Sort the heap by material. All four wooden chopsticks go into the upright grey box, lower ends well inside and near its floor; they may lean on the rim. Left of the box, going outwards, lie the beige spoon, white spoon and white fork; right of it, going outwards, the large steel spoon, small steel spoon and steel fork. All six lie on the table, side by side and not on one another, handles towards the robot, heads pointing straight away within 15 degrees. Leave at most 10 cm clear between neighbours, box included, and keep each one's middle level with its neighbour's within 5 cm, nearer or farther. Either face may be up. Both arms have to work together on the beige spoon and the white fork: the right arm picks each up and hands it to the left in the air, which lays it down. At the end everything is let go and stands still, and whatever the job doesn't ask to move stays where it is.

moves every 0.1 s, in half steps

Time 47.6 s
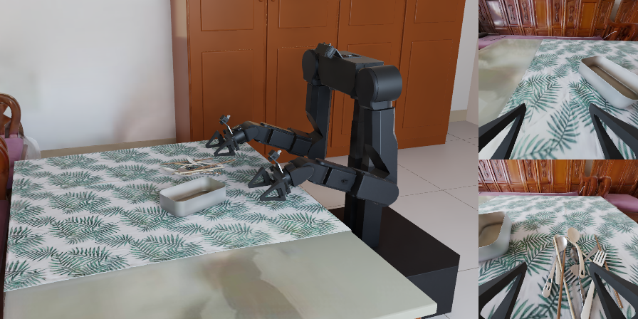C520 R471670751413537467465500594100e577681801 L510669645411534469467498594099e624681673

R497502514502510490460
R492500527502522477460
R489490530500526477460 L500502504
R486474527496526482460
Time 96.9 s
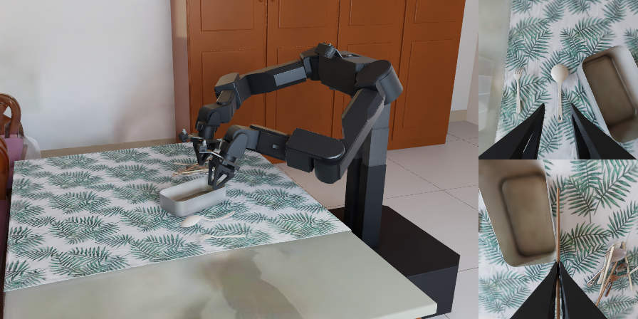C520 R465667703481598489444498583004e492607780 L476664645455587479464504593040e564627621

R518508445504492495497
R511508447505494493497e504474437
R510506433505494493497e507468422
R514508420505488498497
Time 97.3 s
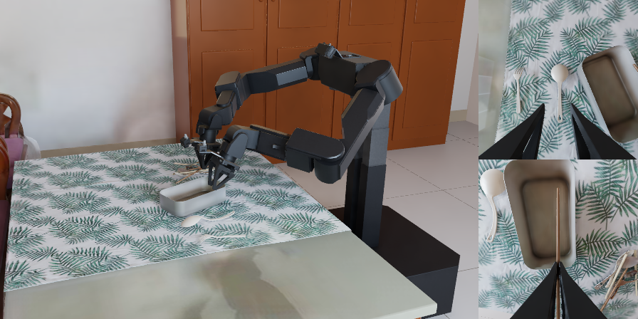C520 R468666689485598489438499578004e492603767 L476664645455587479464504593040e564627621

R517526425505488493497
R507532464507496494497
R500544487505504498497
R504556495
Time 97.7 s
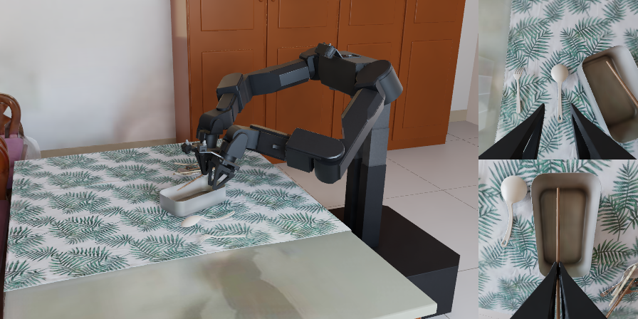C520 R469667681486598489434499576004e495603758 L476664645455587479464504593040e564627621

R510564497504502495497e511522476
R515558493504500495497e511518476
R511544493
R510540497
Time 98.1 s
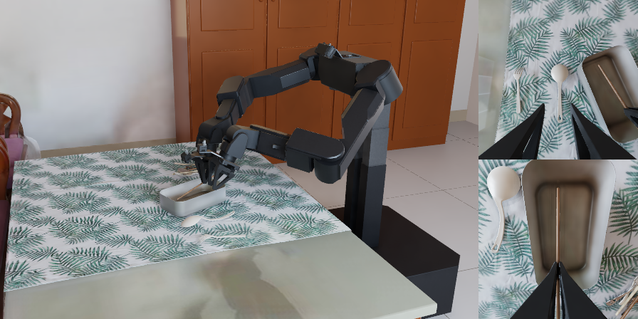C520 R469676680487599490435500576004e496606755 L476664645455587479464504593040e564627621

R509542503
R510538502
R511534500
R511532498
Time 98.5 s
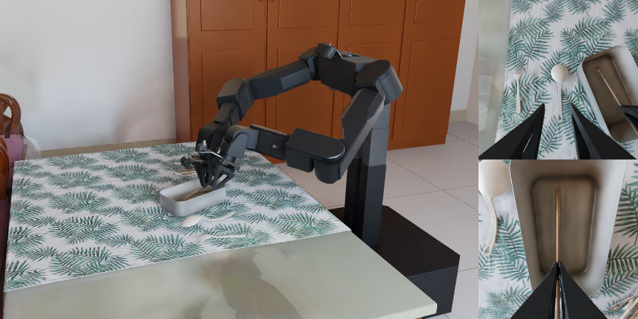C520 R469679681488599490436500577004e496608755 L476664645455587479464504593040e564627621

R514534497
R511530498
R511524498503500499514
R509518499503500499512
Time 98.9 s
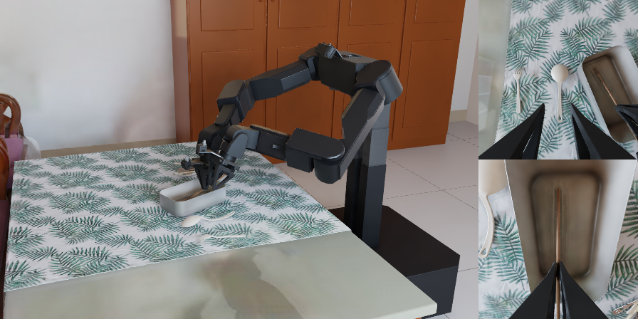C520 R469681681488599490436500577005e497609755 L476664645455587479464504593040e564627621

R511516500503498499510
R511518500
R511516500
R510514497
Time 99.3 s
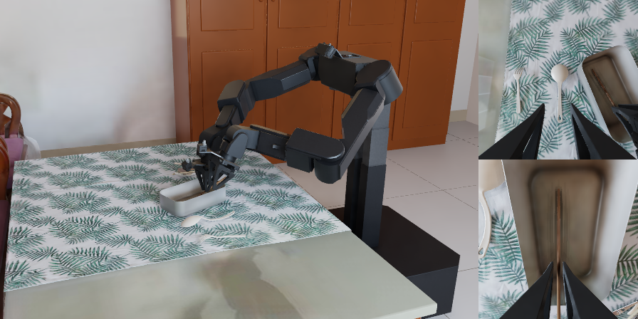C520 R470683681488599491435499576015e497610754 L476664645455587479464504593040e564627621

R505508498
hold
hold
hold
R497470508
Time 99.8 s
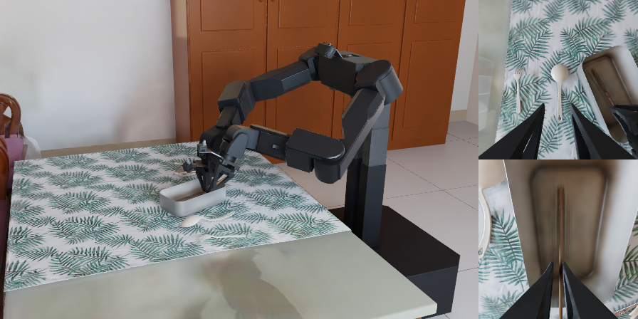C520 R471683680488599491435499576015e497609754 L476664645455587479464504593040e564627621

R495438513
R501422532497504503510
R496416552493510508510
R509452567493508506506
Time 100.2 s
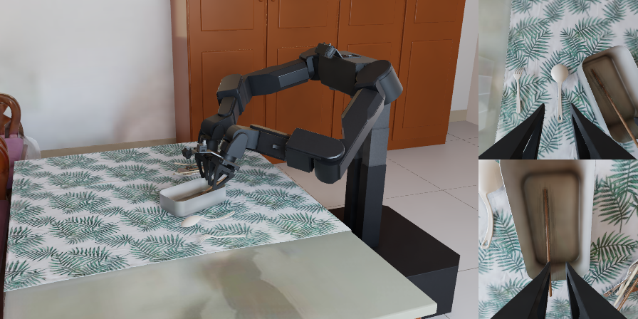C520 R470673689485599492441497581024e494605762 L476664645455587479464504593040e564627621

R520474567493508506500
R528484563493506506500
R521484535495500502500
R519490541495504502500
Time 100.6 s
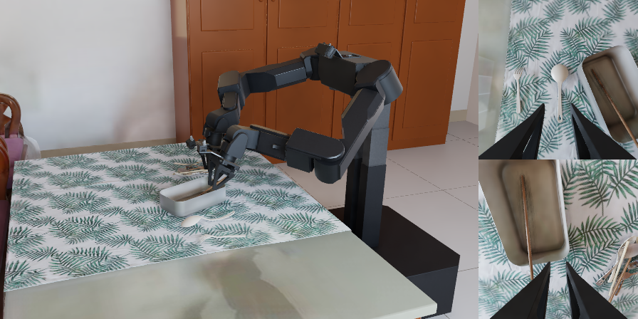C520 R472671701480598492447496584024e491605776 L476664645455587479464504593040e564627621

R516490555493510506500
R526490569492508504500
R515494552495506502500
R514488543494504504500
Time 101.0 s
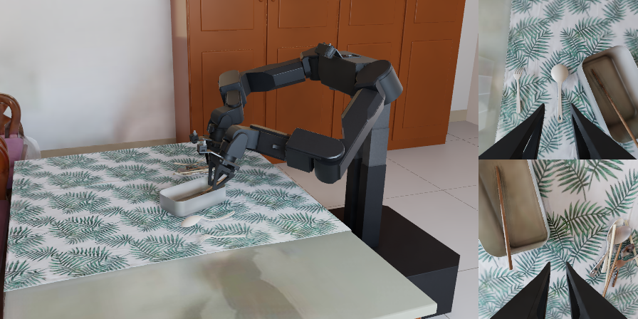C520 R473671713476597492453496588024e491606787 L476664645455587479464504593040e564627621

R519486547493508506500
R524488568493510506500
R513494552495506502500
R516490544495504502500
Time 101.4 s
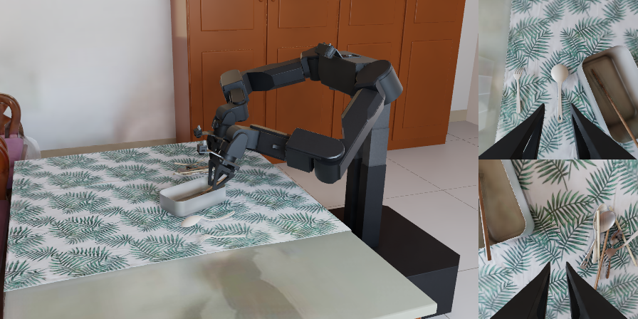C520 R475671724472596492460496592024e493608797 L476664645455587479464504593040e564627621

R516486550493510506500
R522488568493510506500
R512494554495508502500
R513490545494506504500
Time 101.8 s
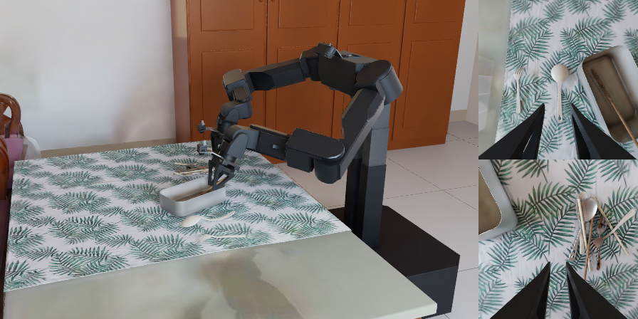C520 R477671735468595492467497594024e495609807 L476664645455587479464504593040e564627621

R514484550493508508500
R521488571493510506500
R512492555497508503500
R512492543494508504500
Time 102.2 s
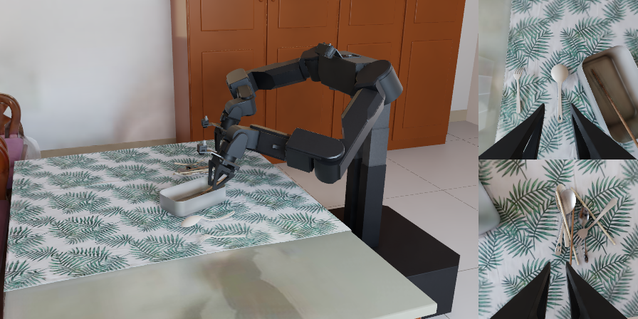C520 R479670746465593494474497597024e498611816 L476664645455587479464504593040e564627621

R511490538493508508500
R518496549494508504500
R509496546497508503500
R500502517495504502500
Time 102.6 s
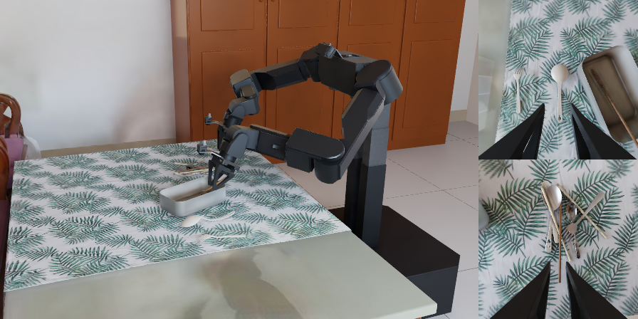C520 R481671754461592494480498598024e502614824 L476664645455587479464504593040e564627621

R497510501
R495516502
R490512505
R488508504
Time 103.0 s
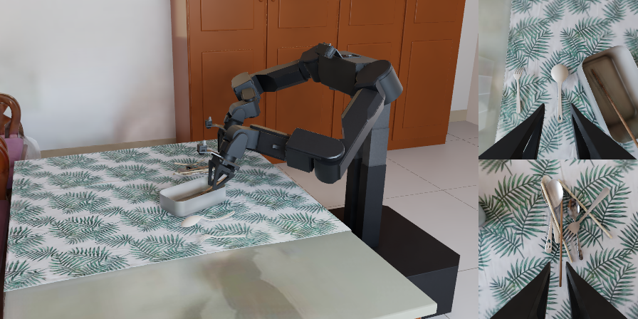C520 R481675754462592492479500598024e504617824 L476664645455587479464504593040e564627621

R490508505
R490508503
R490508505
R490502503
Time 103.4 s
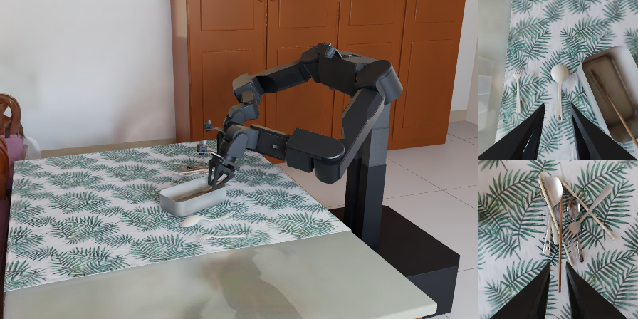C520 R481678754462592492479499598024e505618825 L476664645455587479464504593040e564627621

R493498502
R493494502
R494494500
R494492500
R494492500
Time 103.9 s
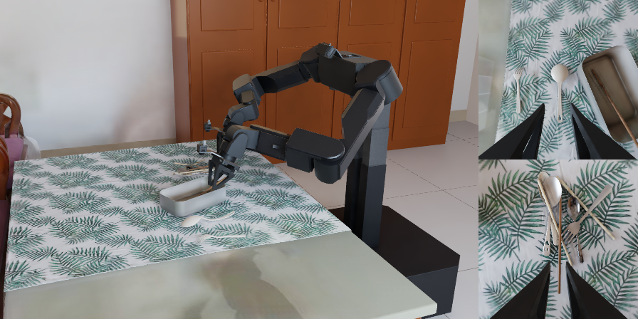C520 R480678754461592492480500598024e505619825 L476664645455587479464504593040e564627621

R496494500
R496496500
R497498501
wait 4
R490526505
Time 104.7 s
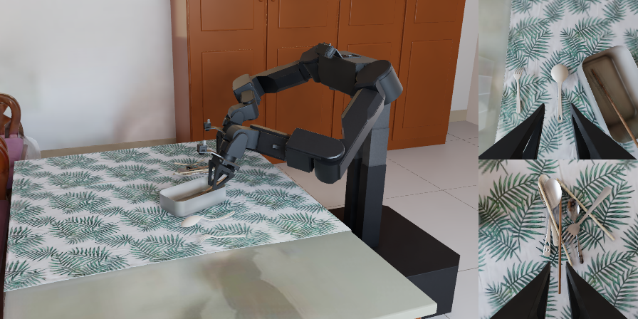C520 R479677754460591491479500598024e505619825 L476664645455587479464504593040e564627621

R479554505
R486562510503504497500
R494548504503504497500
R495524492
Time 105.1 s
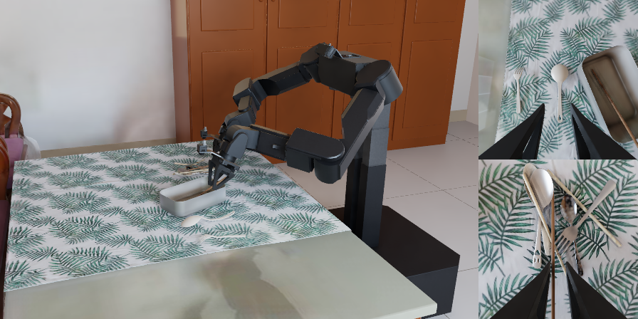C520 R476686757460591494482499598024e507623826 L476664645455587479464504593040e564627621

R500518487
R504510489
R505506491
R506504489
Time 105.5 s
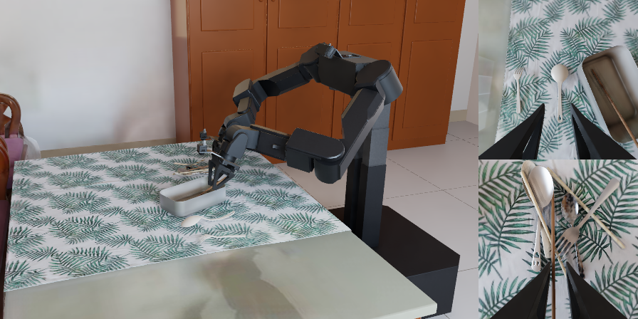C520 R475687757460591494482499598024e507624826 L476664645455587479464504593040e564627621

R506504489
R506504489498498499477
R506504489498498499477
R505502491498500499489
